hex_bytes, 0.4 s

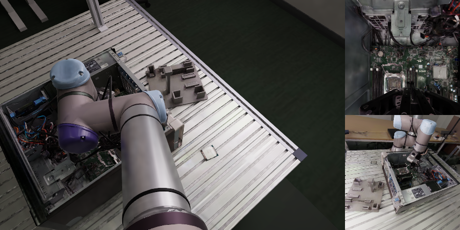R -219 710 329, -1 100 0, -61 -1 79, 0. Camera 824, 1 87 49, 100 -1 0

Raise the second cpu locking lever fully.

81E802805800800800FED
